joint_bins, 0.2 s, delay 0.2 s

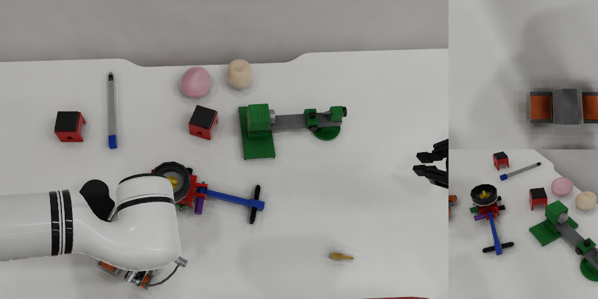R joints 16 63 -117 -72 122 58 -81, 359 -273 191, 30 59 -75, 89 -45 0, 17. L joints -55 -101 155 85 130 77 -323, 269 156 49, 9 15 -98, 87 -49 0, 28. Camera 95 37 796, 45 -2 -90, -5 -100 0

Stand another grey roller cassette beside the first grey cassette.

128 128 128 128 128 128 128 67 129 127 129 127 129 127 128 0
